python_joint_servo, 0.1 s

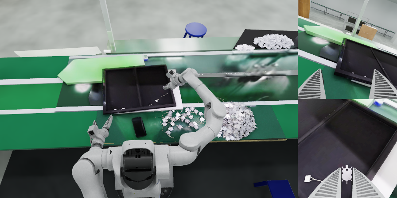R joints -5 -54 -62 -88 44 -63 36, 652 -211 94, 35 35 -87, 71 -70 0, 25. L joints 142 -18 -9 -167 -16 30 -11, 350 264 151, 92 2 -38, 15 -94 31, 119. Camera -185 -37 1273, 52 -2 -85, -4 -100 0
right.servo_j([-0.079, -0.935, -1.086, -1.532, 0.773, -1.093, 0.633])
right.gripper.move(0.025)
left.servo_j([2.475, -0.318, -0.160, -2.907, -0.286, 0.529, -0.190])
left.gripper.move(0.119)

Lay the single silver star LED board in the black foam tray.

right.servo_j([-0.078, -0.891, -1.112, -1.457, 0.746, -1.046, 0.648])
right.gripper.move(0.018)
